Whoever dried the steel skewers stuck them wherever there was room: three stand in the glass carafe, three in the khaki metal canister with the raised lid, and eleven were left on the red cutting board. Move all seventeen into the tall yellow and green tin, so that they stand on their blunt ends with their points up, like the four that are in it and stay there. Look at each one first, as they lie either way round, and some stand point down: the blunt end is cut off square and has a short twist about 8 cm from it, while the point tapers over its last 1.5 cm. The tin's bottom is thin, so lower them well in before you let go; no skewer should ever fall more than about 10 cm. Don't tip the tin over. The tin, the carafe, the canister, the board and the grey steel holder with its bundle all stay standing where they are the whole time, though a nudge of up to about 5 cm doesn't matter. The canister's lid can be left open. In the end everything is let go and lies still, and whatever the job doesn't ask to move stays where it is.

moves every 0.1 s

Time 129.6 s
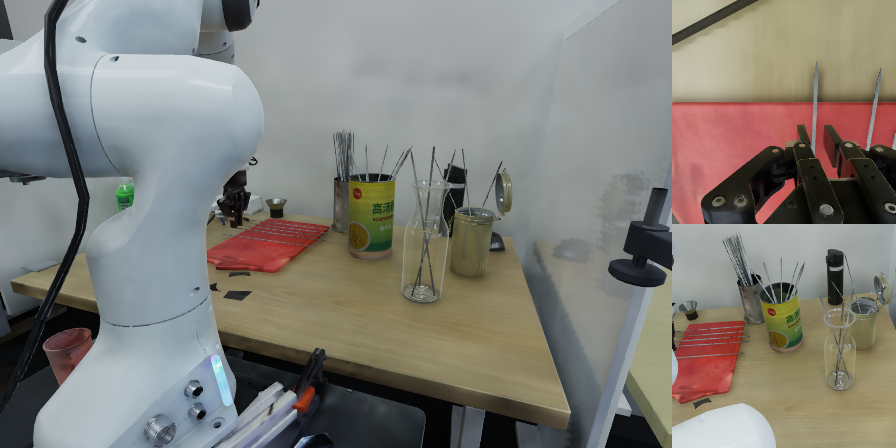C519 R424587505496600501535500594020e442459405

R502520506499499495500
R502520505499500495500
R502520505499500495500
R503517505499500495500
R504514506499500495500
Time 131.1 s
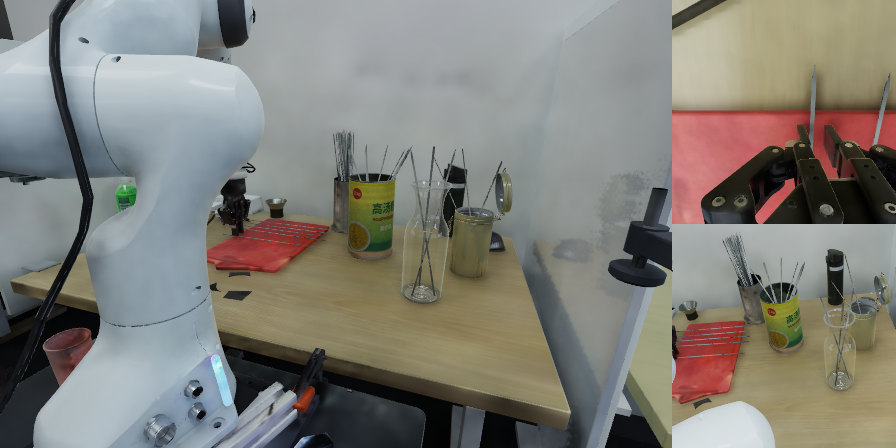C519 R424594507501600500535500594020e440465408

R500498499
R500499498
R500499498
R500499498
R500499498
R500499498
R500499498
R500502498
R500505499
R500506499
R500508499
R500509499
R500510500
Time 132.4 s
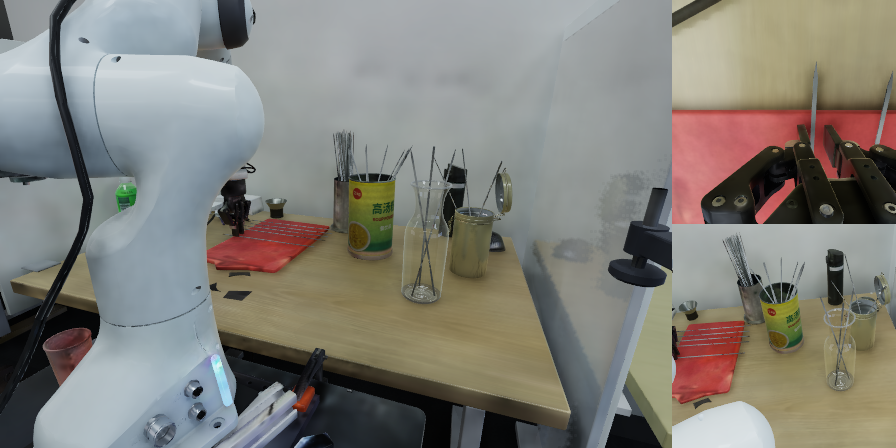C519 R424595506501600499535501594020e440465408

R500509500
R500508501
R499506502
R499505503
R499504503
R499504503
R499504503
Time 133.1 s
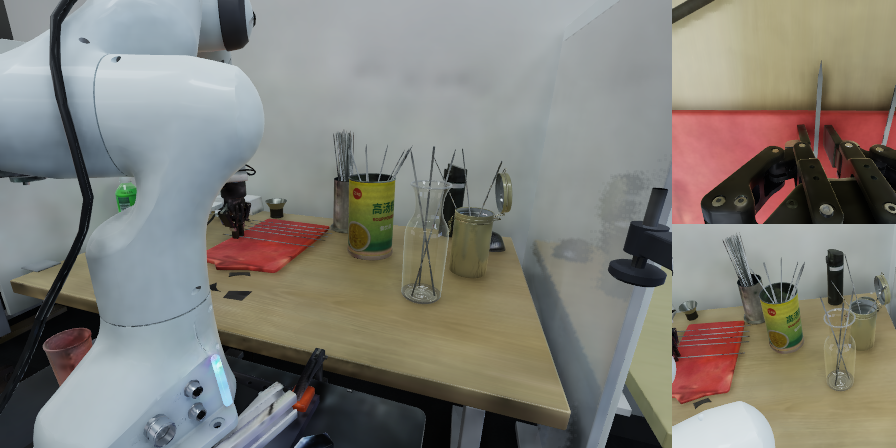C519 R424596506501600498535501594020e440466408

R499503503
R499503503
R499503502
R499503501
R499503501
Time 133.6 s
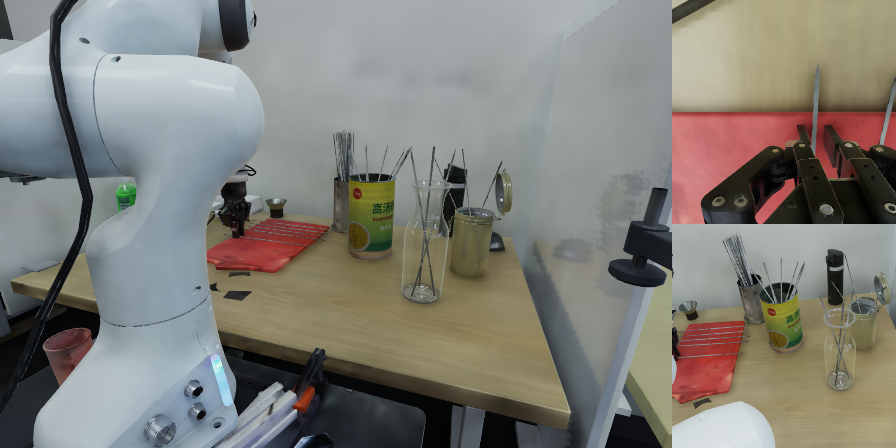C519 R424596507501600500535500594020e440466408

R500503500
R500503500
R500503500
R500503500
R500503500
R500503500
R500503500
R500503500500499500480
R500503500500499500480
R499503499500499500483
R500503499500499500492
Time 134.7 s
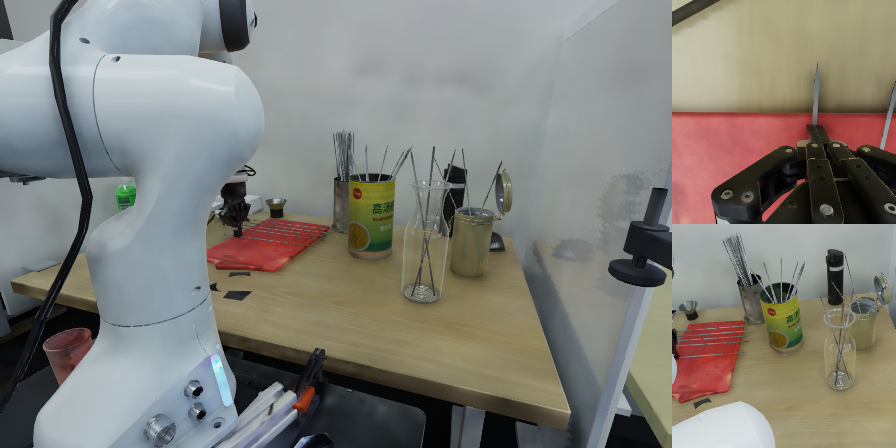C519 R424596507500600500535500594003e440466408

R501503499
R501503499
R501503499
R501503499
R501503499
R501503499
R501503499
R501495499
R501488499
R501471499
R501455499
R501456498
R502462495
R503473491
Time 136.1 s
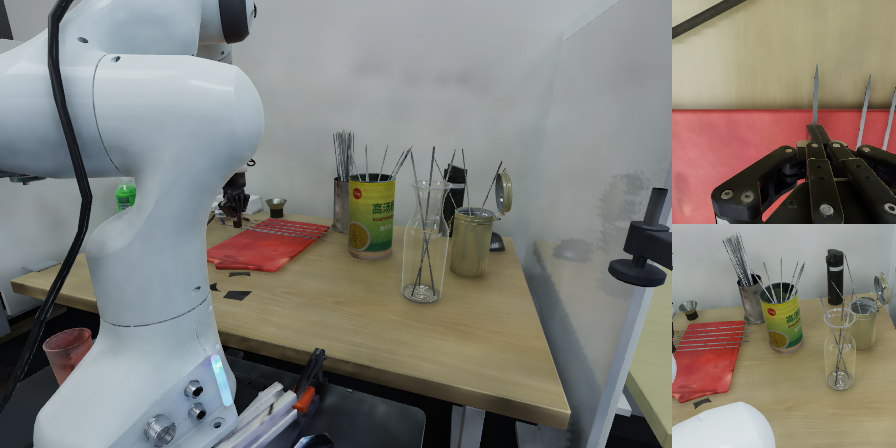C519 R424589510500600503535498594003e440463407

R503482489497499499498
R503486488497499499498
R502488490
R501490492
R501493495
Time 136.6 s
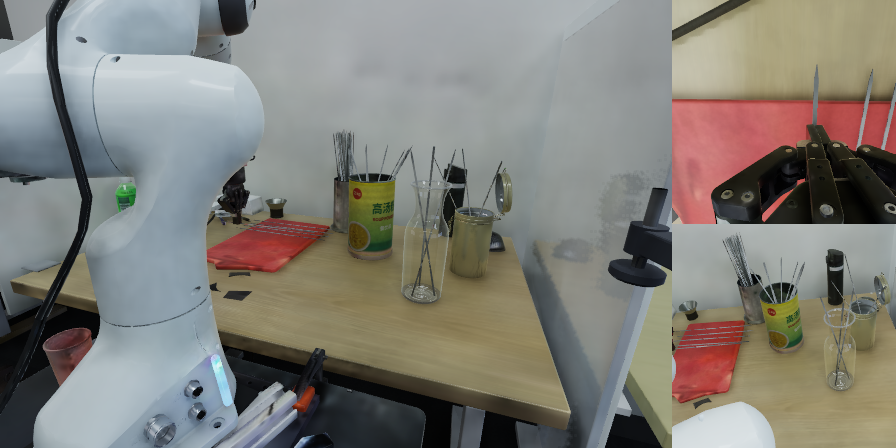C519 R424585507500600500535500594003e441460405

R500497497
hold
R500502501
R500502502
R500502503
R500502503
R500501503
R500501503
R500501503
R500502503
R509479501505505503498
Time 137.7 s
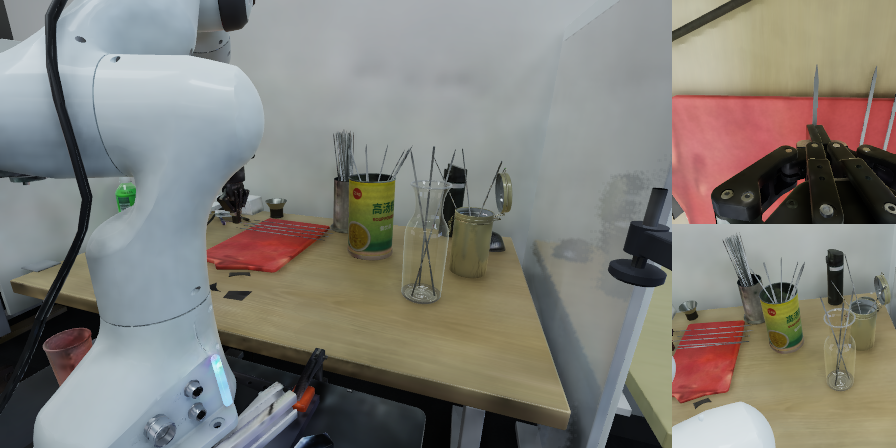C519 R424584506500600500535500594003e441458403

R518457499510509506498
R526437495513513509498
R529423487515516511497
R529418480515517512498
R527419476515517512498
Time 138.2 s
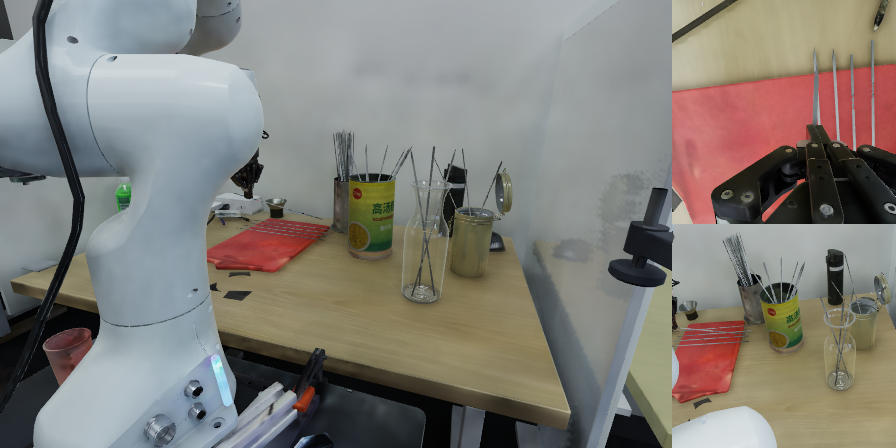C519 R435563509492598518549488587003e447445393

R526421474515516512498
R526424475516516512498
R526425477516515512498
R527426478516515511498
R528426479516515511497
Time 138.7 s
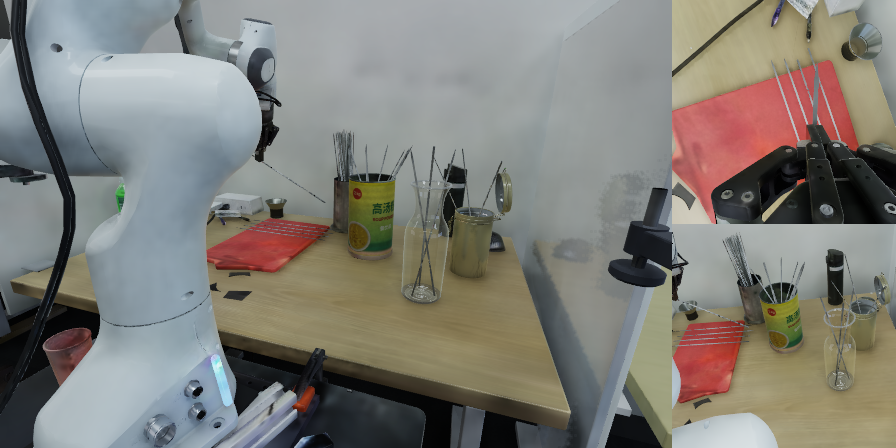C519 R446534506485591539566480572003e451431372

R529426480516516511497
R532427482517516512497
R535429483518517512497
R539432484518517512497
R543435485518518512497
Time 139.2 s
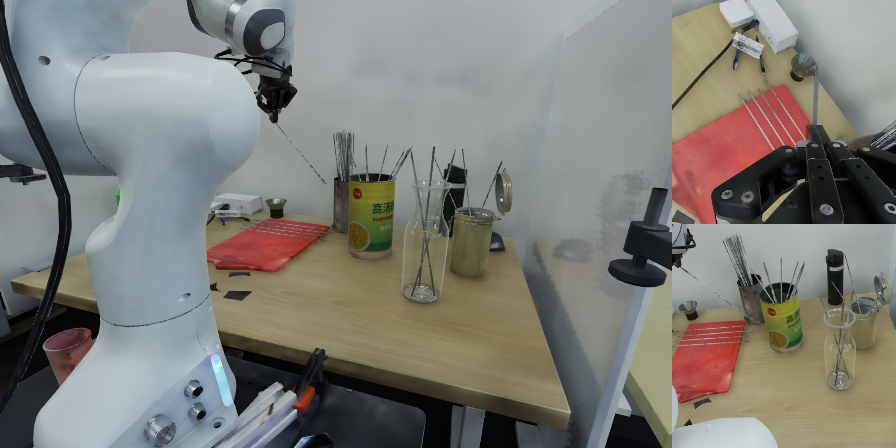C519 R459507503483577561582476552003e451425354

R548439487518518512497
R550442488518518513497
R555447490518518513497
R558450491518518512497
R554460494516515511497
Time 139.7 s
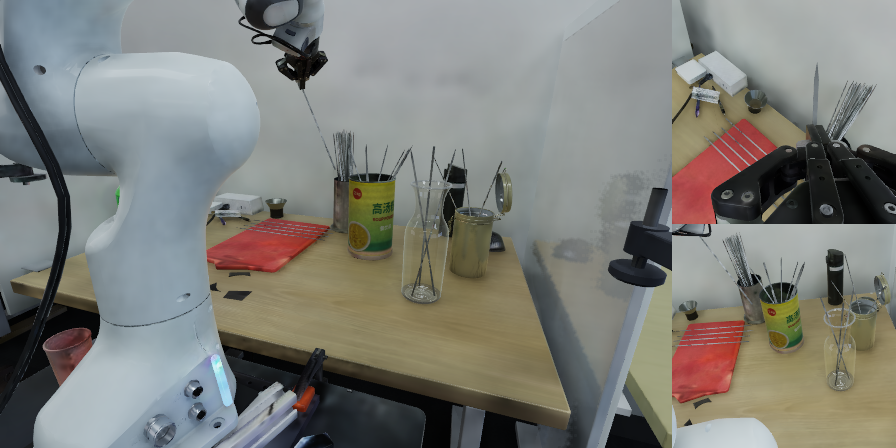C519 R480486500489558580594479528003e452423343

R548467496513513510497
R543472499512511509498
R530477503510509507498
R531479505510509507498
R535480506510509507497
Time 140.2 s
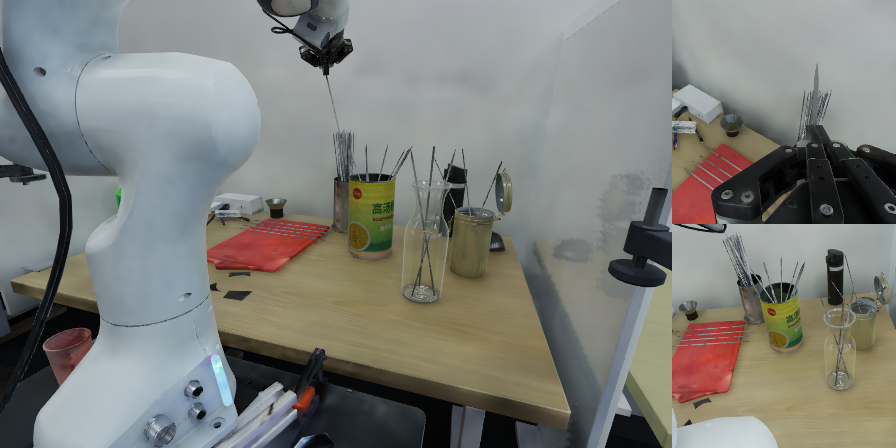C519 R495478497495547588598485514003e453423341

R542480507511510508497
R536483508509509506497
R538487510509508506497
R540489511510509507497
R546490512511509508497
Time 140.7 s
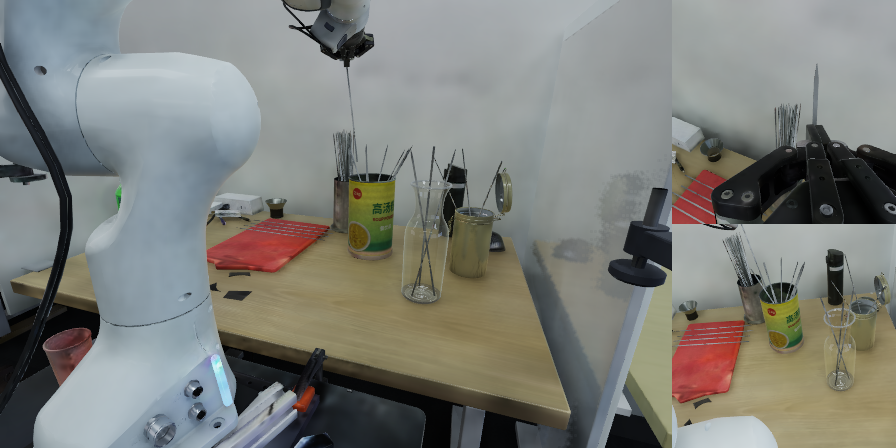C519 R509473497502536593600491501003e455423343

R539491512509507506497
R538501510509507506497
R539510509509507506498
R539516507509507507497
R531527504507506505498
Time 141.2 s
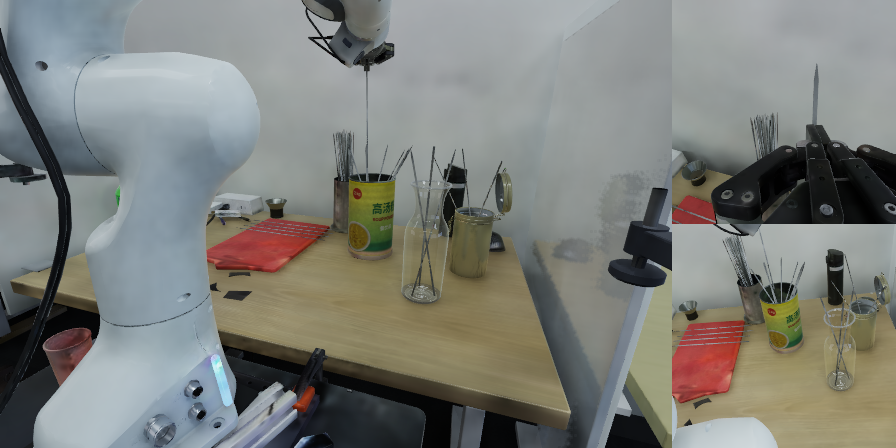C519 R522477497508527596600498492003e458424347

R522534502505504503498
R513540500503502502498
R507533499
R504534496
R503536494
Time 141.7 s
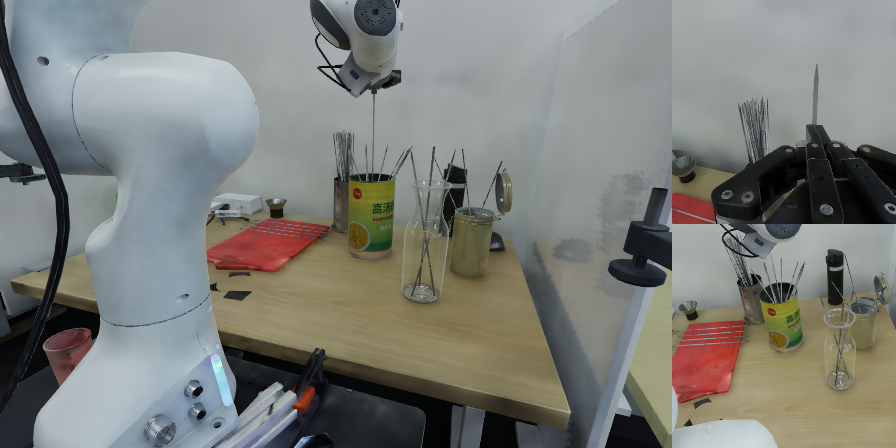C519 R526491496510526596600499490003e460425353

R502541492
R503533493
R503535493
R503536493
R502540492
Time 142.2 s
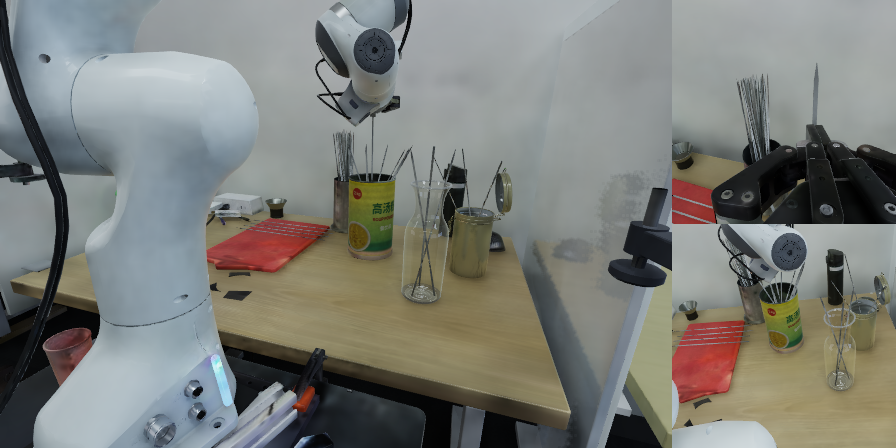C519 R525506493509526596600499491003e461426356

R503534494
R504530494
R504525496
R504521496502502501497
R504518496
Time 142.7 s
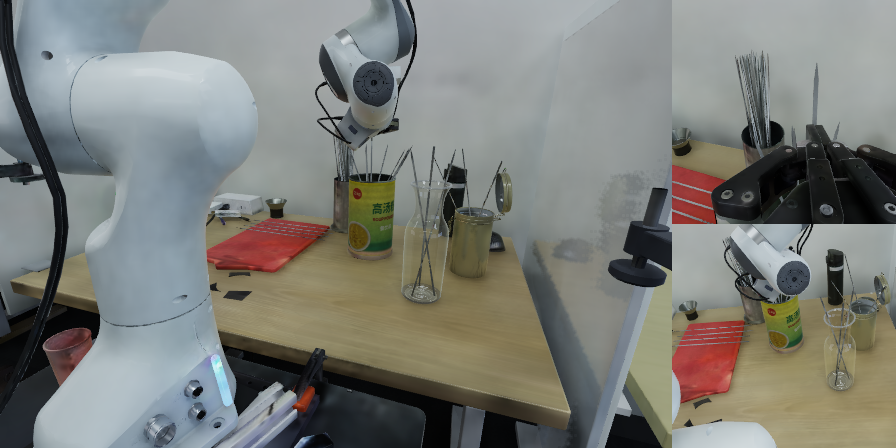C519 R525517491509527596600499491003e462427360

R505515497502502501497
R505511497503502501497
R505509498503502501497
R505509498503502501497
R505508498
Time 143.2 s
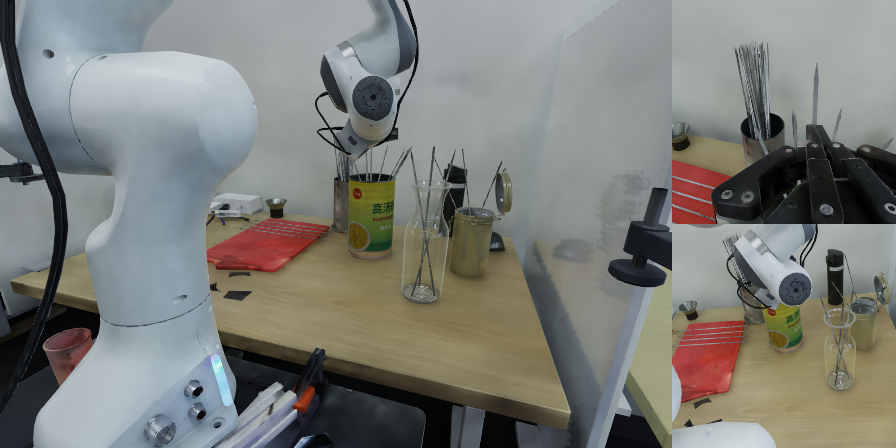C519 R524522490509526596600499491003e463428362

R505508498
R505506498
R505503499
R505501499
R506499500
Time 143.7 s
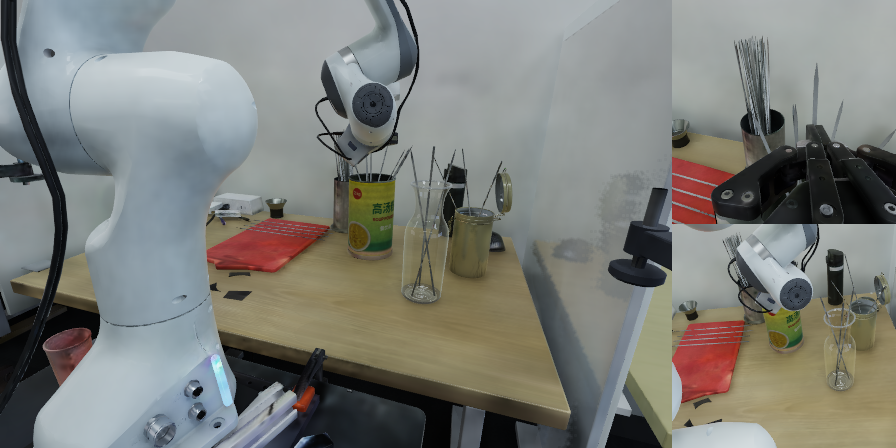C519 R524525490509526596600499491003e464428364

R506498500
R506498500
R504499499
R502500500
hold
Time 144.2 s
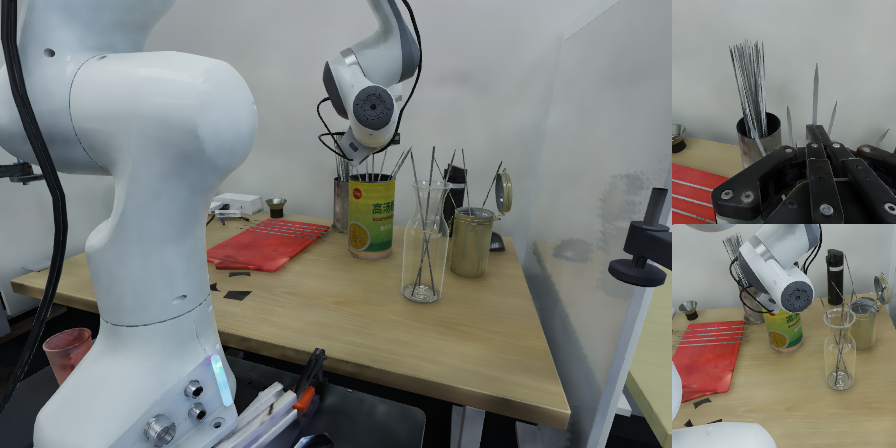C519 R526524489510524596599500489003e464428364

hold
hold
hold
hold
R499500500499499500517
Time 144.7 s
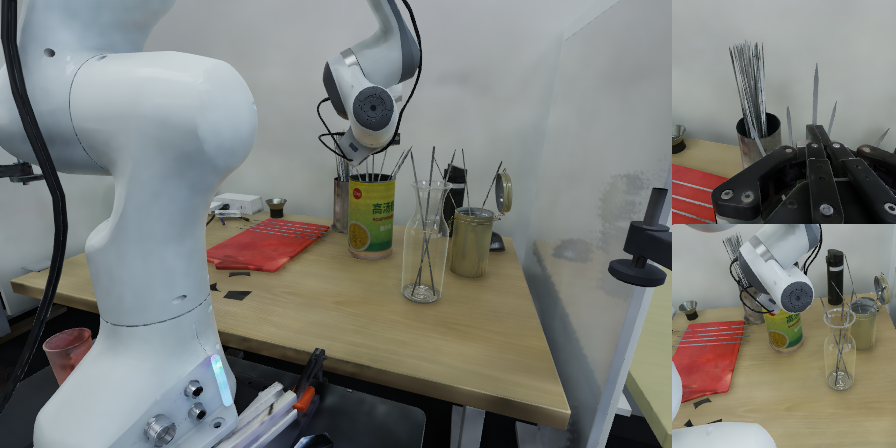C519 R526524489511524597599500489004e464428364

R499500499499499500517
R498495487498499499516
R496491474498498499507
R489486462493494496500
R482481453489490494500
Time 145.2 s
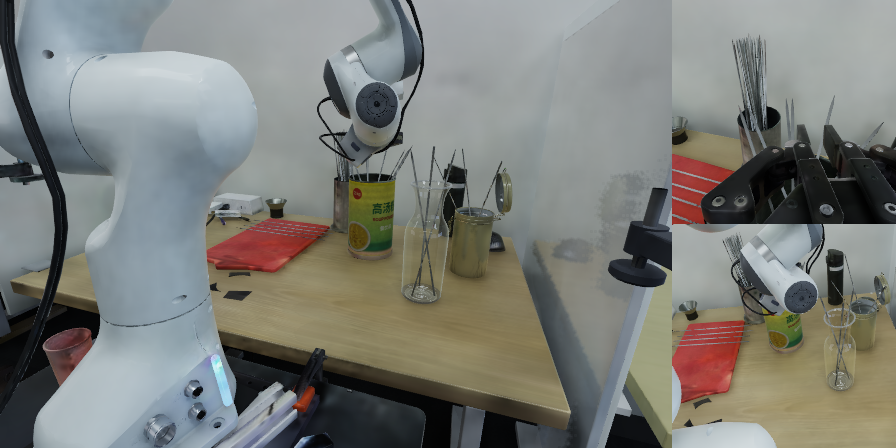C519 R525524485508527596600497493020e463427360

R481479456489490494500
R470479466488490494500
R461484475487490494500
R454489483487490494500
R450494493487490493500
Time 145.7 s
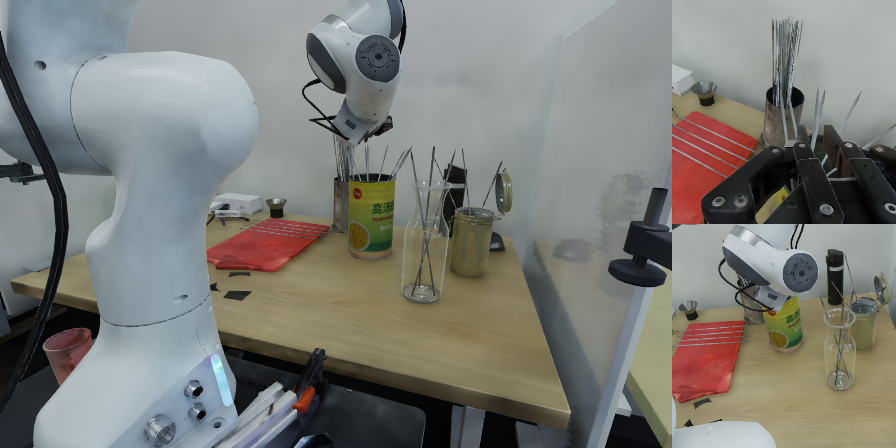C519 R514519476498540592599488508020e459424347

R450497498487490493500
R451500502487490493500
R463500501489493494500
R465502503489494494500
R465504505489494493500
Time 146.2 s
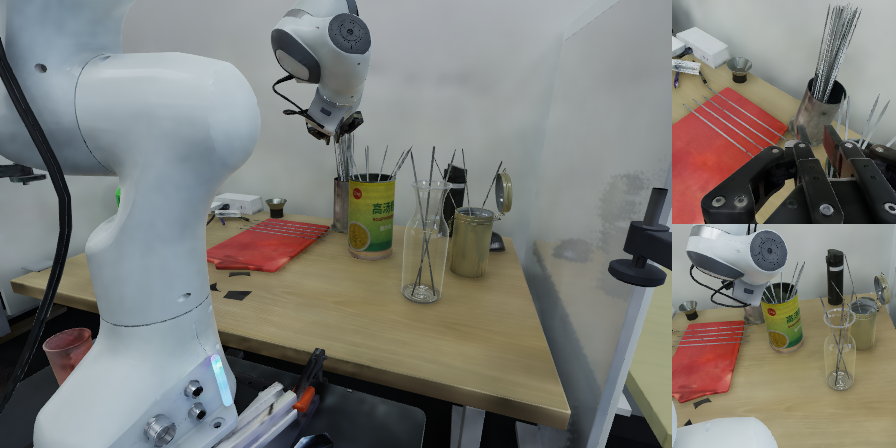C519 R496521478489553584596483523020e456423344

R462506508488493492500
R470504507490494494500
R471508510490494493500
R472512513489494493500
R469516516488494492500
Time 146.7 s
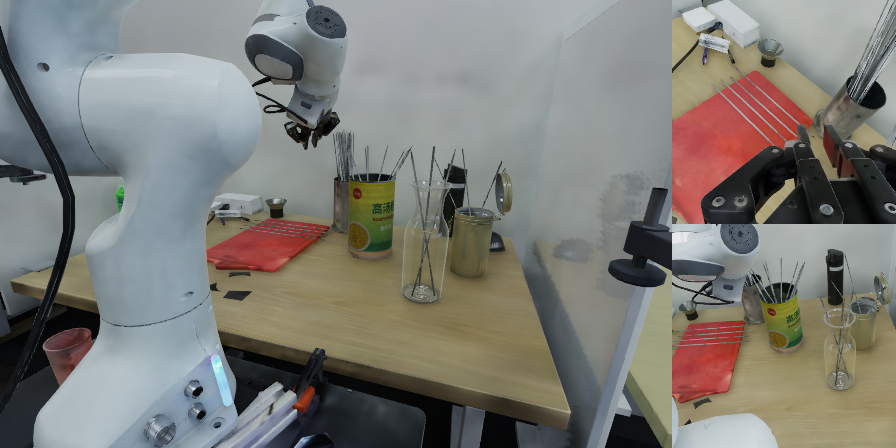C519 R482525481483564575591480537020e454423347

R475513516490496493500
R475514520490495492500
R476515524489493491500
R477516525489493490500
R475519529489493490500
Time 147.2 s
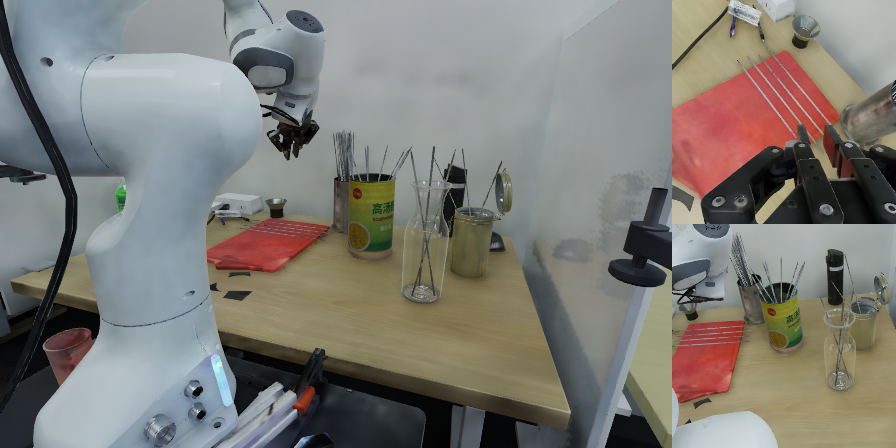C519 R469532485481576562584480551020e453424354

R474521531489493490500
R474522532490492491500
R474524534490492491500
R474526535490492492500
R474527536490491492500
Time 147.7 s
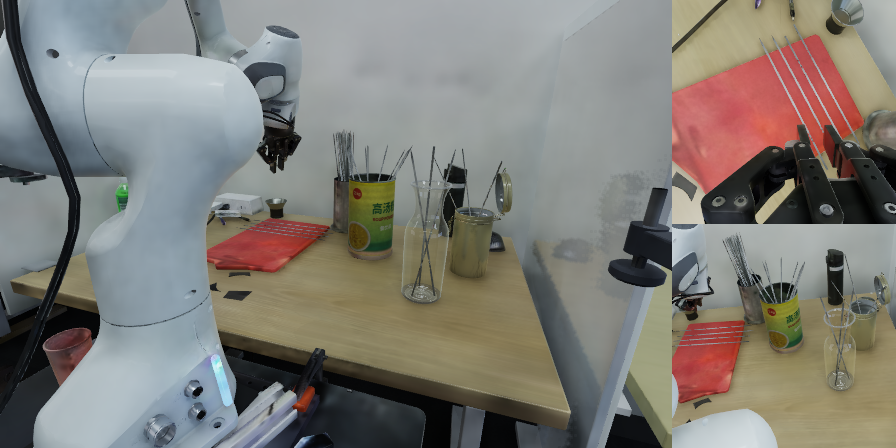C519 R458543492483587547573480565020e451428365

R482519530493494494500
R484520531493494495500
R484522531492494494500
R481525534491492493500
R484520531493494494500
